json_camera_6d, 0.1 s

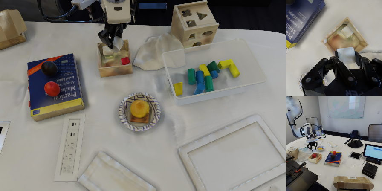R -104 -196 776, -13 44 89, 54 -72 43, 45. Camera 749, -1 -46 -89
{"arm": {"position": [-0.104, -0.196, 0.776], "rotation": [-0.829, -0.539, 0.148, 0.545, -0.720, 0.431], "gripper": 0.045}}

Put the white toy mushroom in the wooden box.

{"arm": {"position": [-0.122, -0.183, 0.799], "rotation": [-0.728, -0.653, 0.210, 0.678, -0.638, 0.366], "gripper": 0.005}}
